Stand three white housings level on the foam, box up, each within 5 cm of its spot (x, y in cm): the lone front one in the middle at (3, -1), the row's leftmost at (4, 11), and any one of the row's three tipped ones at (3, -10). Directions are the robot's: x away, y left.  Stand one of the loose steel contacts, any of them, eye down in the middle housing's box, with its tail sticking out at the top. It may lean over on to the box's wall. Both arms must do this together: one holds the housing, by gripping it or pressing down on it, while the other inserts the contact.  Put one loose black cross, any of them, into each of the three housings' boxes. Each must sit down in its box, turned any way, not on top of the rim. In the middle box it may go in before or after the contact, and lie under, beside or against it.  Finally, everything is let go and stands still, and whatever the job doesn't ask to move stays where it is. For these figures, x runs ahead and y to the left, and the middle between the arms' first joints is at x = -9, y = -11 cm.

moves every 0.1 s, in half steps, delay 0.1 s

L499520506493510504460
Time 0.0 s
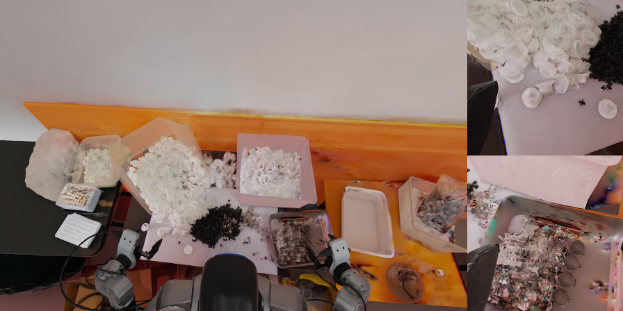C563 R574709279470557576594505533083e571701212 L437714285538558572591490460082e434709221

L495542511487520509460
L491572518480536521460
L488594525476546526478
L488606525475552531490e464460529
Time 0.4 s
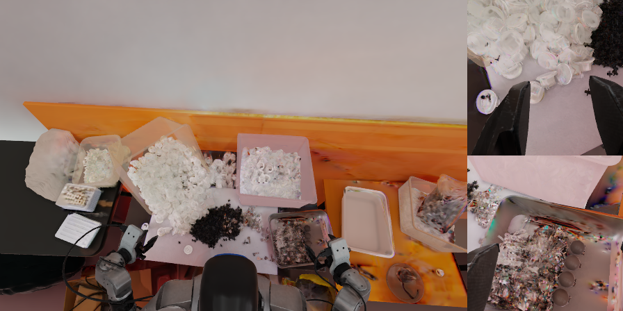C563 R574709279470557576594505533083e571701212 L436722287544566561585491448033e432706223

L488608525479552533500e464462539
L493584519486544526500
L498560516493532519500
L497532507496516512500
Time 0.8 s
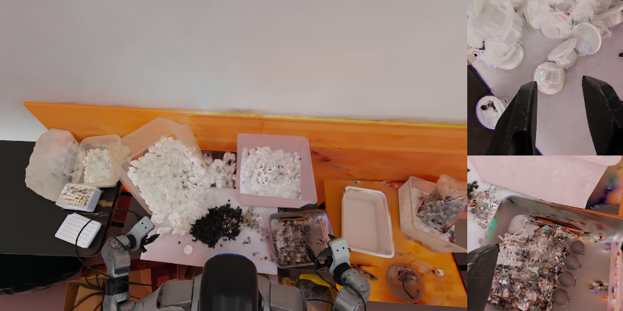C563 R574709279470557576594505533083e571701212 L435738291545580539568497427028e426701228

L496512505500508507500
L496498505
L497494507
L497492507
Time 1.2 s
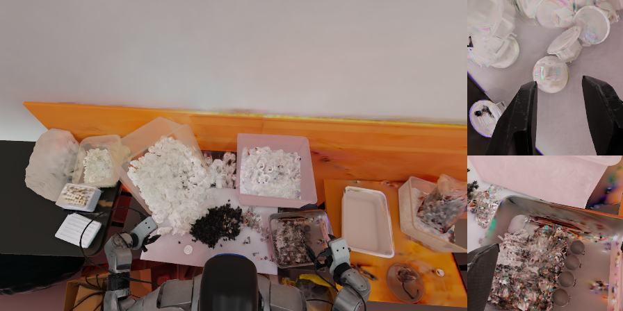C563 R574709279470557576594505533083e571701212 L435742290545582535565497424028e426701230

L497492507
L497492507
L498494504
L499496503
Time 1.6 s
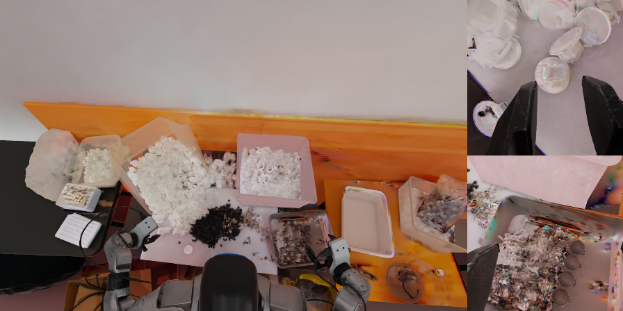C563 R574709279470557576594505533083e571701212 L434742291544582535564498424028e426701230

hold
hold
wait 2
L502516503
L507532507
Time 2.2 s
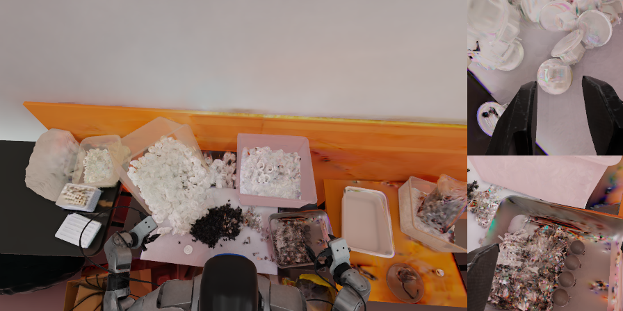C563 R574709279470557576594505533083e571701212 L434741291544582536564499423028e426702230

L509542506
L507544500
L503530498
L503516498
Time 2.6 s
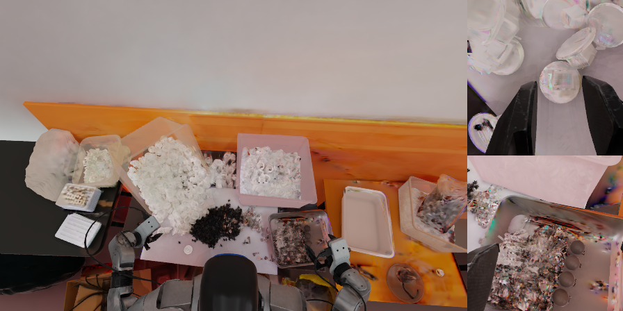C563 R574709279470557576594505533083e571701212 L435747293543582537565500424028e427704231

L503506498499500498480
L504504499499500498480
L504504499499500498490
L504504499499500498493
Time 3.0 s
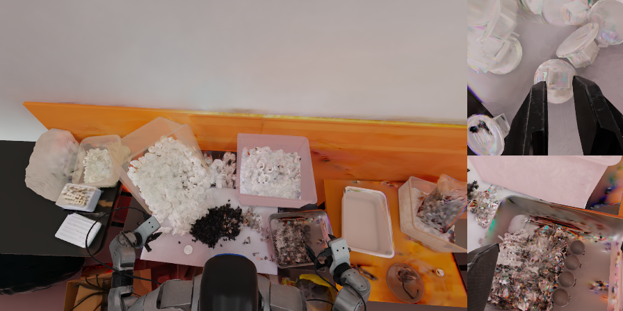C563 R574709279470557576594505533083e571701212 L435748293543582536565500424015e427704232

L503504498499500498493
L502502499499500498493
hold
hold
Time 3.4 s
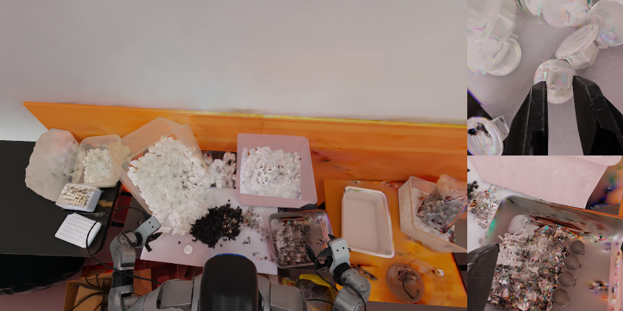C563 R574709279470557576594505533083e571701212 L435748293544582536564499424015e427704232

hold
hold
L493498483498504501490
L488494467498506501490
L512490443500522500490
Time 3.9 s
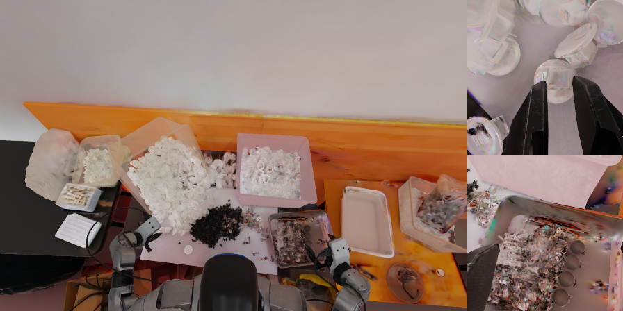C563 R574709279470557576594505533083e571701212 L435748292544582536563500423015e427704230

L542488430500536500490
L568486423502550499490
L574486421502554499490
L555496446506542501490e502474470
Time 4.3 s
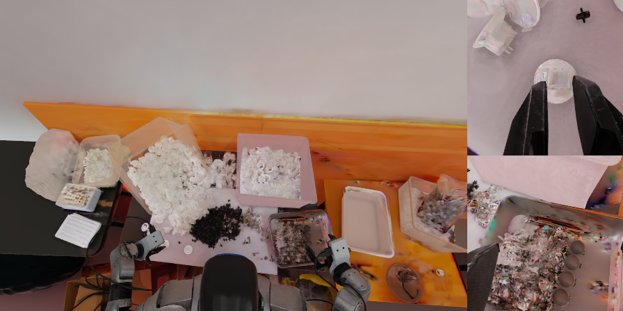C563 R574709279470557576594505533083e571701212 L442748278551583524546497411015e428701223

L536506468506530501490e497480485
L520508487504514499490
L511502495503506498490
L502500496500502500519
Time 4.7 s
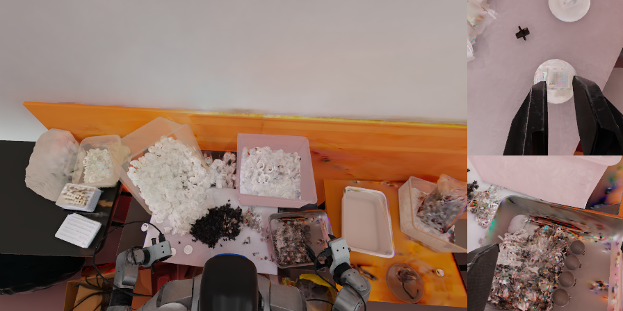C563 R574709279470557576594505533083e571701212 L447748273553583518532500405015e428698219

L502500496499502498519
L502500496500502500513
hold
hold
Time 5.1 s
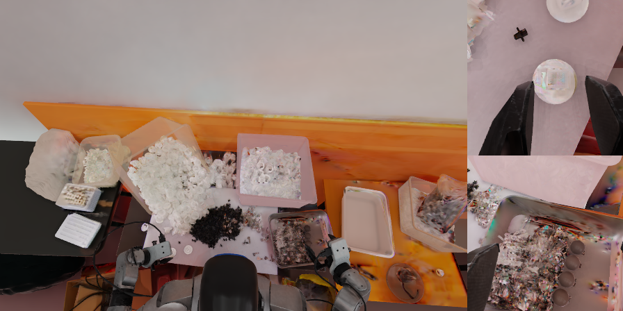C563 R574709279470557576594505533083e571701212 L448748272554582518531500405032e428698219

hold
hold
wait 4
R484508498493490497460 L491480501498504504500
R466518496489480495460 L486462500497508507500
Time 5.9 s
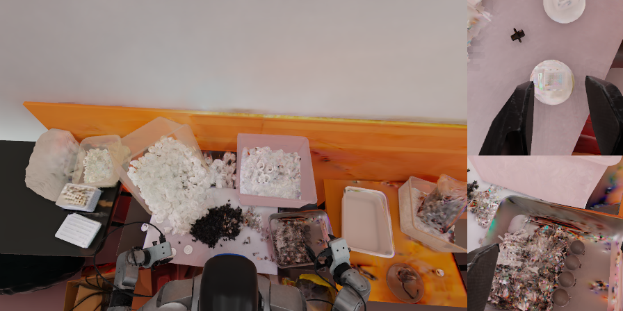C563 R574709279470558576594505533076e571701212 L448748272553583517530500405032e428697220

R438532494481464489460 L485464510496536522500
R420542492477454484467 L490478521495562535500
R407548491474446479479 L490492528499584552500e459436597
R406552489474446479493 L492506520501590555500e472428598
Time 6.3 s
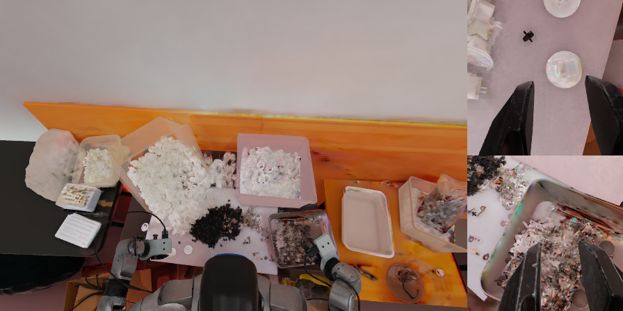C563 R563714278458567561585505552020e574698214 L445742275542591504504502400032e423692227

R406554489476446475500 L493508522512594557500
R408554489478446474500e552420564 L495508525520592554500
R401560489476446475500 L491510523527594551500
R399564493477450477500 L490510524534596550500
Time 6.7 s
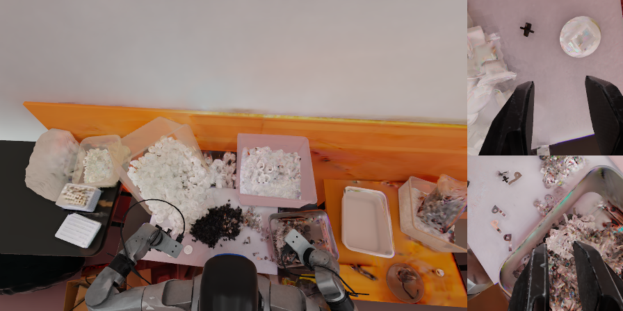C563 R548722278456582536563499577016e581690224 L444742280507600499448502415032e420681241

R407576495476456475500 L488510525542596541500
R417594481467458469500e464534676 L490504531551598536500
R431606477464462464500e433554661 L489496541558598526500
R444606478468464459500 L493484561567598517500
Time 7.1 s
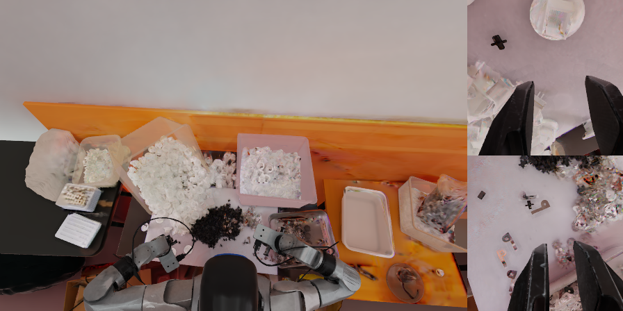C563 R529731283460589520537496593016e581690253 L442746281491597522409501458032e421677241

R469584487478472464500 L488482554558578514500
R483556504490480471500 L487486542544560511500
R499530510498492482500 L491490526524534508500
R498512508500496493500e490490517 L490496514512514507500
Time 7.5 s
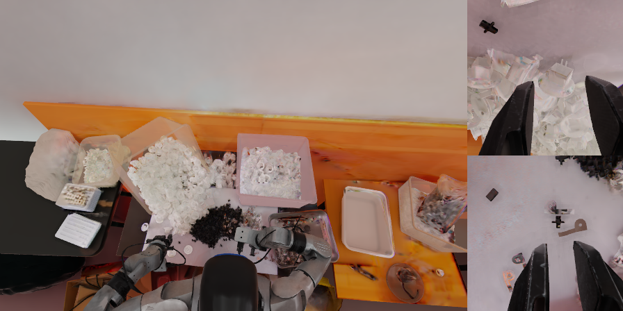C563 R522744281474597502522503598016e569696269 L441744288503585552400503501032e421681230

R503500508e502486506 L496498508505504504500
R497496507 L496500505
R494496502
R494494506
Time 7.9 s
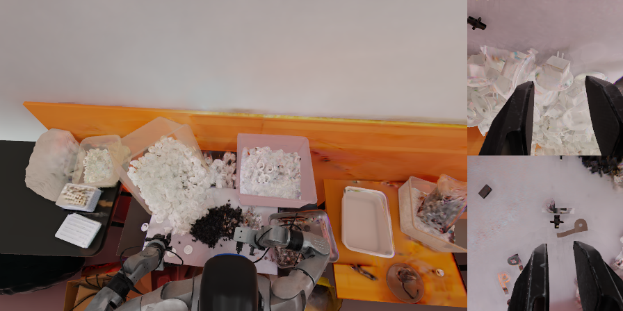C563 R523746281477597502521503598016e568696271 L441744289503584555400501505032e421681229

R496494505 L497500502
R497496502
hold
hold
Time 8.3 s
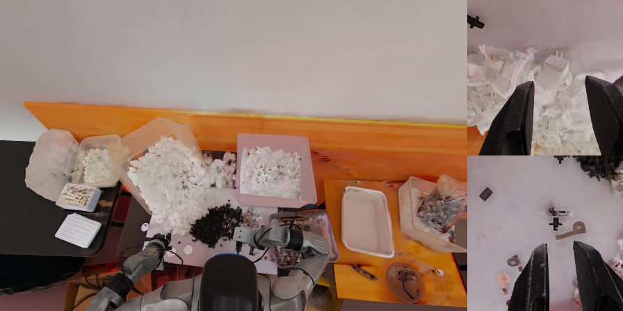C563 R522745282476597502521503598016e568695271 L440744290503583555400500505032e421681229

hold
L502508506500508500500
L504516509499516498500
L502520513498512501500
L499522510
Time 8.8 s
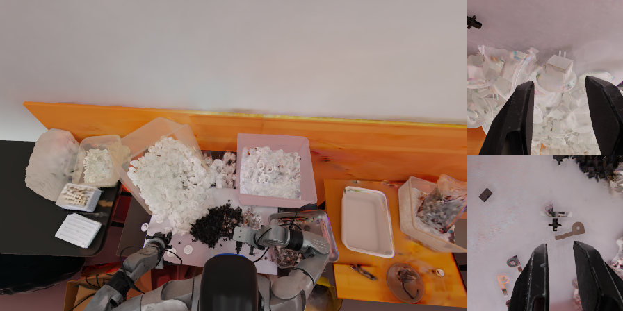C563 R522745282476597503521502598016e568695271 L441745291506583555401501510032e421682231

L502522506
L499520503
L498516501
L497510499
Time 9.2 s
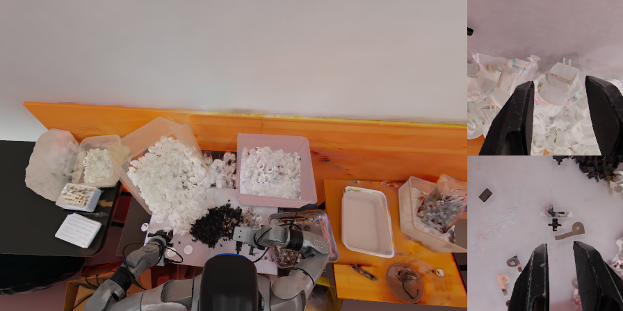C563 R522745282476597503521502598016e568695271 L442748293507583555401501511032e421684234

L497506499498500501476
L498502501500500500476
L498500501500500500487
L500500500500502500489
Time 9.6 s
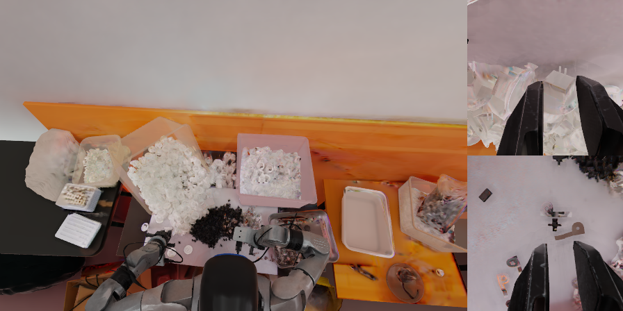C563 R522745282476597503521502598016e568695271 L441749293507584554401501511020e421684234

L500498500500502500489
L498498501501500502489
hold
hold
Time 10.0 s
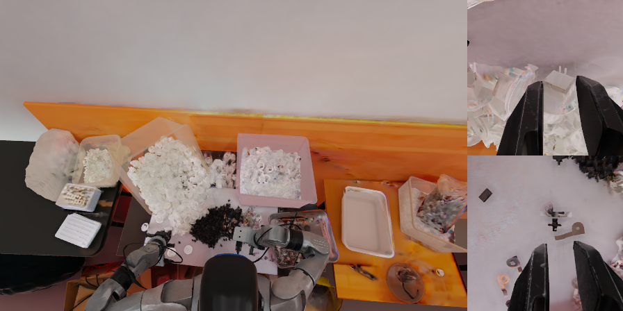C563 R522745282476597503521502598016e568695271 L441749293507584554401501511020e421684234

hold
hold
R490514499 L502476492500498500490
R481528496500502500500 L502454484497494499490
R486536497 L515446487489466498490
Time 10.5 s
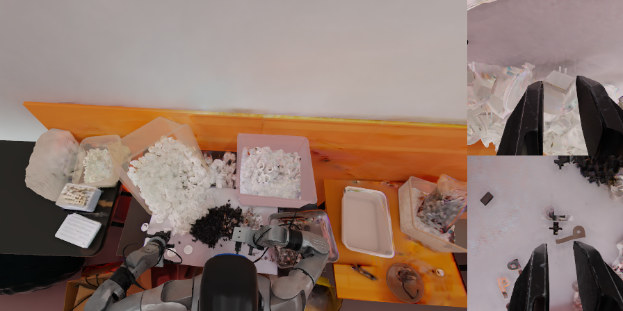C563 R520746281475597502520503598016e567696272 L440748291506584553401500510020e421682235

R499536503502506496500 L527450494482440498490
R505522504e506486506 L540466485470416491490
R504514502e507478510 L541486465458398485490
R502506496 L534498453451386478490
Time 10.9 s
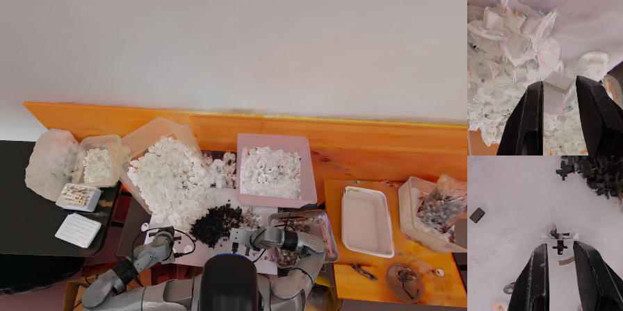C563 R519750282477597505521500598016e565698272 L446736294489586549403501477020e421679241

R501508490 L535520430440386468490
R502504496 L533520427440394465490
R502504496e504482507 L534500446453396466490
R502504496e504478509 L547502449457408454490
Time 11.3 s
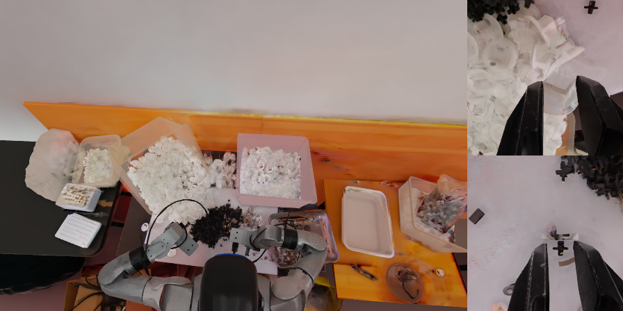C563 R519750282476597505522501598016e566695273 L454734290487597519438507422020e423689253

R502504496 L564510445459422443490
R502504496 L579510449466442431490e498520482
R502504496 L589498467481452426490e495526465
R502504496 L594494468488460421490
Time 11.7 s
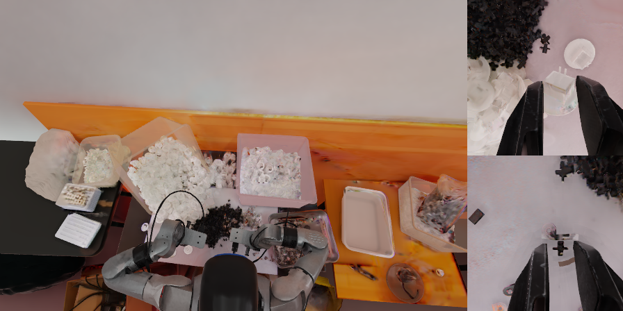C563 R519750282476597505522501598016e566693274 L464735282513599497476500403019e424690256

R502502496 L600492473496460418490
R502502496e502484506 L597492483505460422490
R502504496e502482506 L595498484513460426490
R504504495 L596512481518458430490
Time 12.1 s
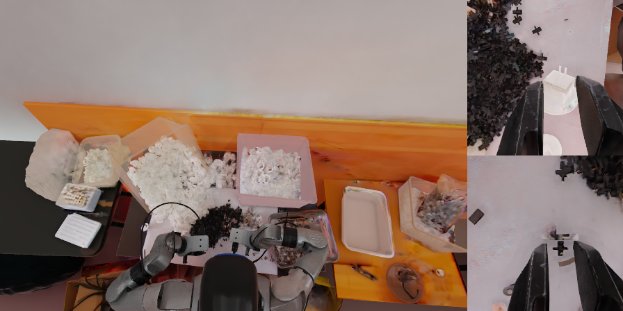C563 R519750282476597505522501598016e566693274 L483737274563577501507495400019e426702239

R503504498 L595524480522458437490
R502502496 L589532478522462444490
R503502498 L589532474523470448490
R502502496 L566532477515484466490
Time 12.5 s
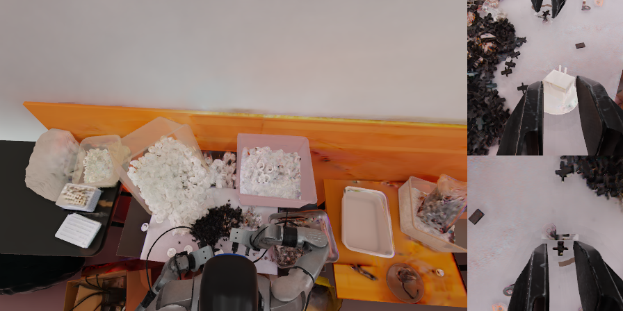C563 R519750282476597505522501598016e566691275 L495742271581552526532498405019e437710218

R503504498 L547530480508496480490
R503502498 L527514487503502491490
R503502498 L519502489500502493490
R503502498 L513502487497502495514
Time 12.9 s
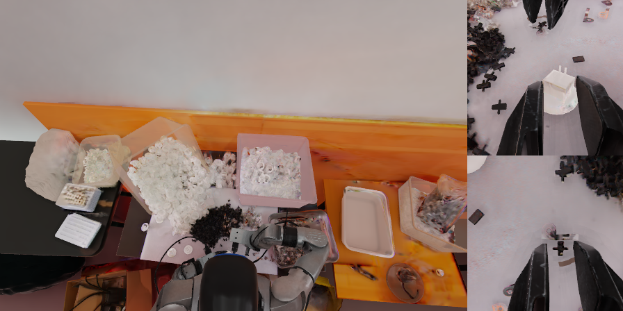C563 R519750282476597505522501598016e566691275 L502747271584538538540502408019e444713214

R503502498 L513500487495502496509
R503504498 L513498487497502495505
R503504498 L517490489498502494500
R503502498 L513492491498502494500
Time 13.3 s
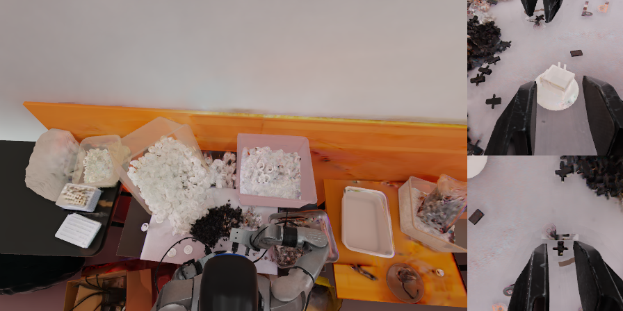C563 R519750282476597505522501598016e566691275 L502748270584540537540501408028e444713214

R502502496 L509494496
R503502498 L503496498
R503502498
R503502498
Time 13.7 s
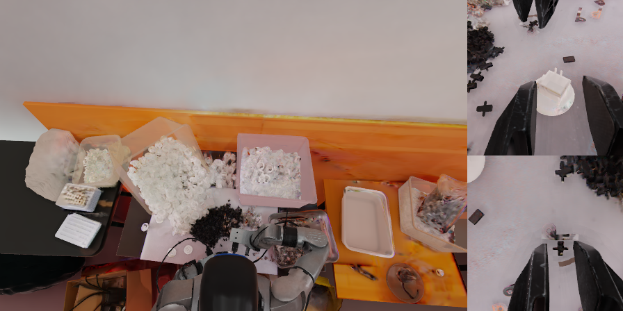C563 R519750282476597505522501598016e566691275 L504748269585538536539500408028e444713214

R503504498
R503502498
R503502498
R503502498
R503504498
R503504498
R503502498
R503502498
R503502498
R503502498
R503498498 L479486495499498503500
R503492498 L458470492499498506500
R505492497 L418470504494488516500
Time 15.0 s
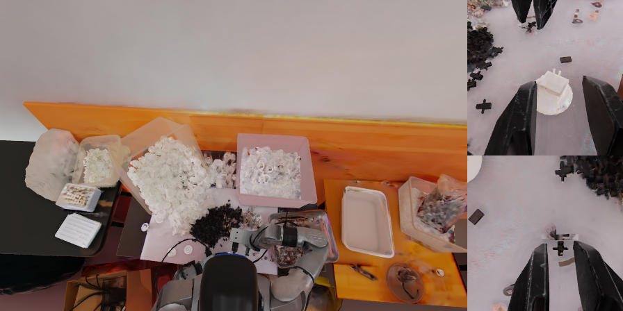C563 R519750282476597505522501597016e566691275 L502746268585539536539499408028e443710213

R506494498 L390478519491480526500
R505498504 L370486530485472532500
R501500504 L364488534485470534500
R499502506 L367490535484470533500
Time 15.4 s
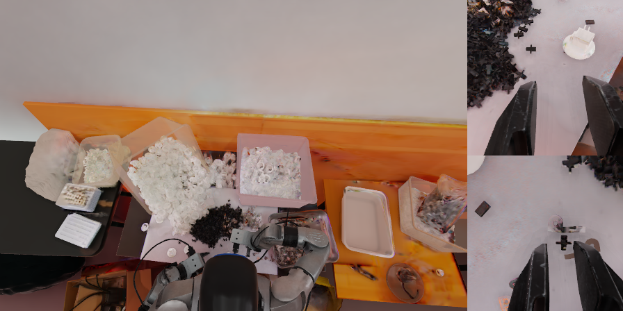C563 R520750281477597502523503597016e567691274 L484743269574553541549498413028e436700209

R499504506 L365490533484470533500
R499502506 L389492529487476528500
R499502506 L412494520488482522500
R499502503 L447496514495488513500
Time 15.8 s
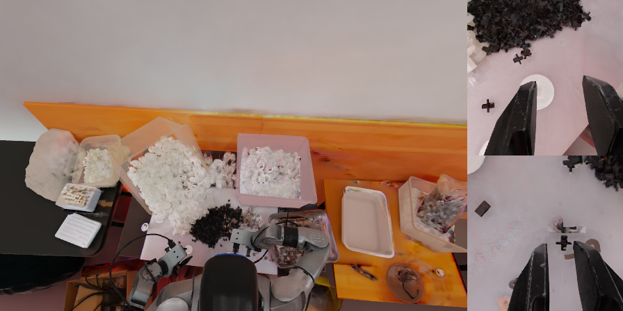C563 R520750281477597502522503597016e567691274 L465741273558568544561499421028e432693209

R499502503 L468498510498492508500
R499502506 L480500506499494506500
R498502504 L482502505501496504500
R499502503 L484502506
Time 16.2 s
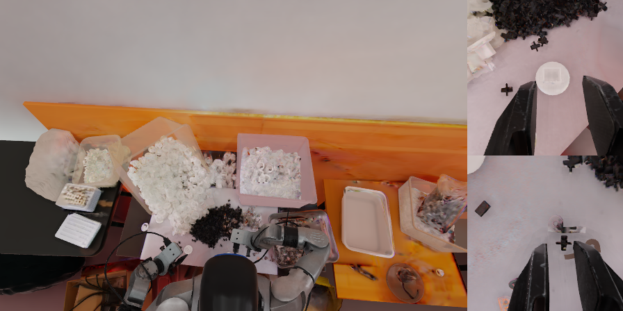C563 R520750281477597502522503597016e567691274 L461741273555571544563499423028e432692210

R499502503 L484500506
R499502503 L487500506
R499502503 L491500504
R499502503 L496502501
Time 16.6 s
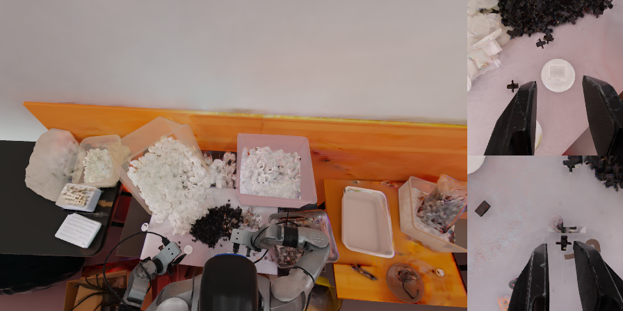C563 R520750281477597502522503597016e567691274 L460741274554571545564500423028e432692210

R498502504
R498502504
R499502503
R501502504
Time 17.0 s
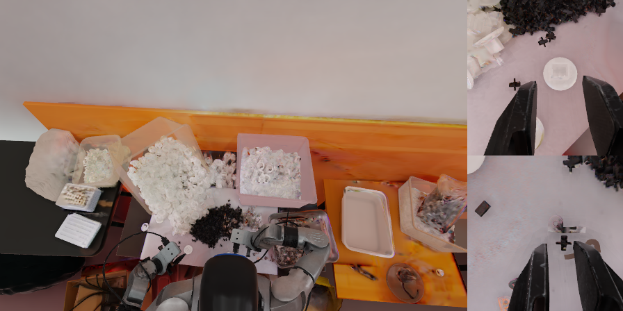C563 R520750281477597502522503597016e567691274 L460741274553572545564500424028e432692210

R499500503 L508516504
R498496504 L518530509
R499496506 L517540508
R498496508 L512542499
R498500508 L507528496
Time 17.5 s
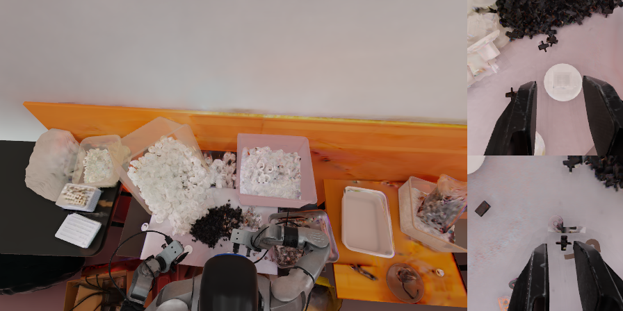C563 R520750281477597502522503597016e567691274 L462745276553571545564500424028e431695212

R499504510 L505512497
R498504508 L503502498500500500479
R498506508 L504500499500500500479
R497504507 L504500499500500500490
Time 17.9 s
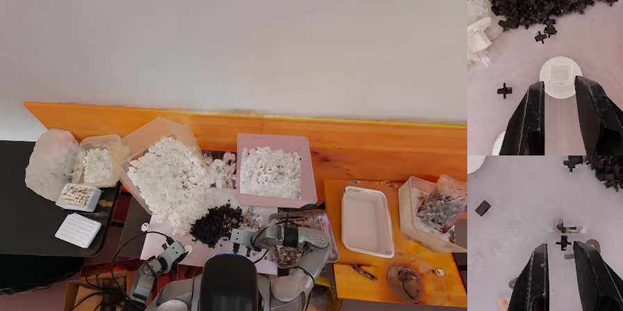C563 R520750281477597502522503598016e567691274 L462748275553572545565500424018e432696212

R497504507 L504500499499502498493
R497504507 L503500501500502500493
R497504507 L502500499500502500493
R497504507
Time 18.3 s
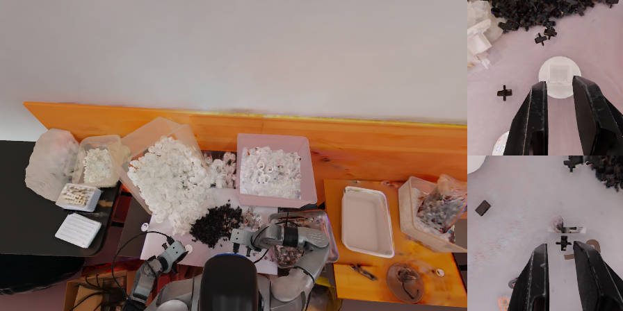C563 R520751281477597501521504598016e567691274 L462748276553572545565500424015e432696212

R499504506
R499504506
R497504507
R497504507
R499504506
R499504506
R497504507
R497504507
R499496506 L512492497500508500490
R499490506 L524482493500518500490
R497490507 L549484484500542500490
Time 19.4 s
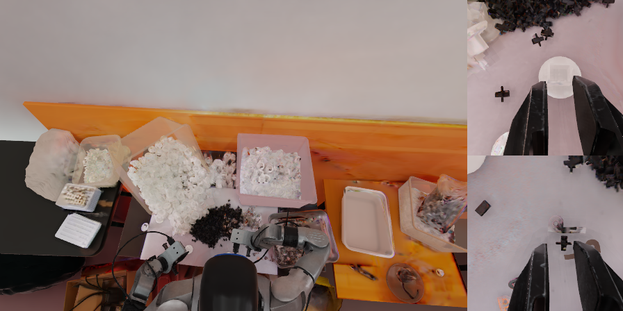C563 R520750281477597502522503598016e567691274 L463747275554572543562500422015e431696213

R497490509 L568490479499560498490
R497494509 L557506481499554498490
R497498509 L541518482499536498490
R497500509 L520518487499516498490
